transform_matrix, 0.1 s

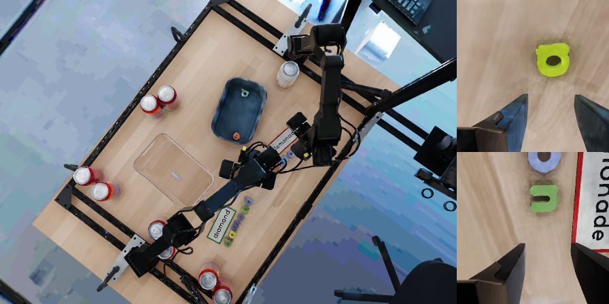R -220 -203 51, 0 -1 -100, 98 -22 0, 31. L -120 26 31, 1 2 -100, -93 -37 -2, 32. Camera -89 99 1218, 6 -9 -99, -81 -59 1
right matrix: 0.221 0.975 -0.003 -0.220 0.975 -0.221 -0.007 -0.203 -0.008 -0.001 -1.000 0.051; gripper: 0.031
left matrix: 0.371 -0.928 0.010 -0.120 -0.928 -0.371 0.017 0.026 -0.012 -0.016 -1.000 0.031; gripper: 0.032

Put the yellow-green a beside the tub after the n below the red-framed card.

right matrix: 0.219 0.976 -0.002 -0.210 0.976 -0.219 -0.009 -0.183 -0.009 -0.001 -1.000 0.051
left matrix: 0.621 -0.784 -0.004 -0.146 -0.784 -0.621 0.014 0.083 -0.013 -0.006 -1.000 0.101; gripper: 0.066
